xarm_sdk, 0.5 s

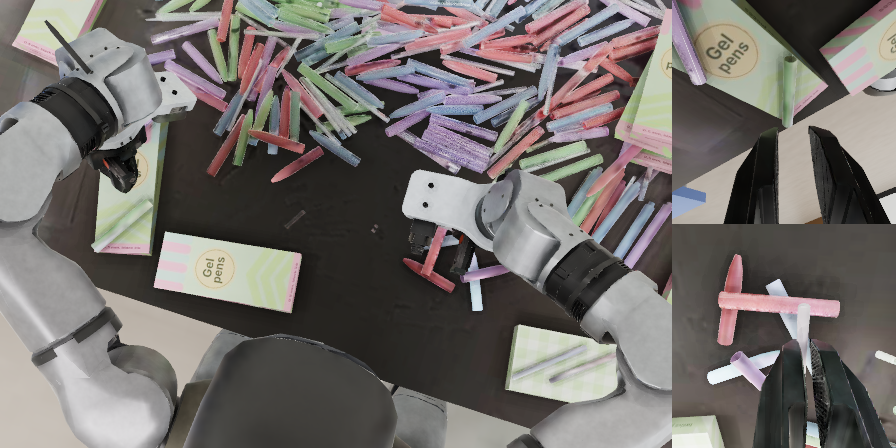R 267 -89 54, -2 19 -98, 100 3 -1, 4. L 199 265 100, -37 -3 -93, -48 -85 22, 16. Camera 92 -3 951, 15 5 -99, 32 -95 0
right.set_servo_cartesian([266.5, -89.1, 53.9, -179.2, -11.1, 91.5])
right.set_gripper_position(46)
left.set_servo_cartesian([199.2, 264.9, 99.8, 166.9, 17.8, -33.5])
left.set_gripper_position(166)

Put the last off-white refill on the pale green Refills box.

right.set_servo_cartesian([249.6, -119.7, 67.3, -179.4, -9.0, 97.4])
right.set_gripper_position(0)
left.set_servo_cartesian([199.0, 265.0, 99.8, 166.9, 17.8, -33.5])
left.set_gripper_position(162)
